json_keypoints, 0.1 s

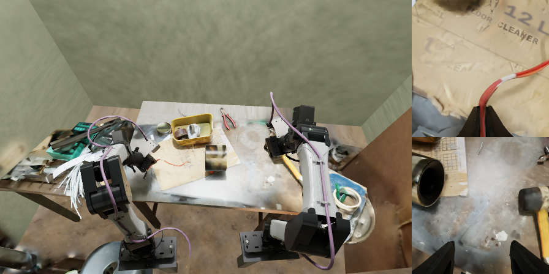R 287 -252 248, 45 17 -88, 26 -96 -6, 45. L 347 227 71, 30 -49 -82, -73 -67 13, 4. Camera -132 20 933, 57 -3 -82, -6 -100 0
{"right": {"points": [232.9, -272.5, 353.6, 278.2, -220.4, 250.2, 295.4, -282.9, 246.6]}, "left": {"points": [310.4, 285.9, 168.9, 338.0, 219.0, 72.4, 355.7, 235.0, 69.4]}}

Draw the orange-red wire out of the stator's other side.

{"right": {"points": [246.0, -268.4, 331.3, 287.6, -203.4, 234.0, 318.1, -259.8, 230.5]}, "left": {"points": [340.3, 282.4, 145.2, 362.5, 195.7, 64.6, 378.3, 206.8, 59.5]}}
